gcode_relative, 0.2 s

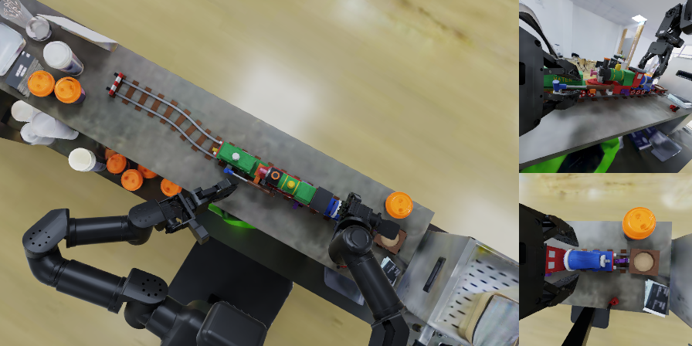R 509 -146 109, 2 -1 -100, -99 -11 -2, 70. L 400 206 91, 77 -47 -42, -50 -4 -87, 24. Camera 389 102 1438, 6 4 -100, 52 -85 0

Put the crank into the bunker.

T1 G91 G1 X-0.1 Y0.0 Z4.4 A0.0 B0.0 C0.0 S70.9
T2 G91 G1 X0.0 Y0.0 Z0.0 A0.0 B0.0 C0.0 S24.1
